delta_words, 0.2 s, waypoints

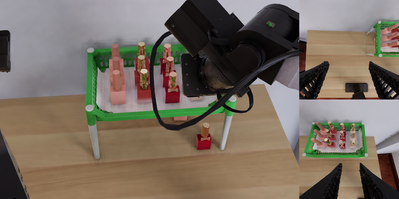R 96 474 515, -5 75 66, 100 0 9, 42. L -289 442 511, -2 88 47, 100 -2 9, 94. Camera 742, 0 71 70, 100 0 0

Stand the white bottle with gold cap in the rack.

done
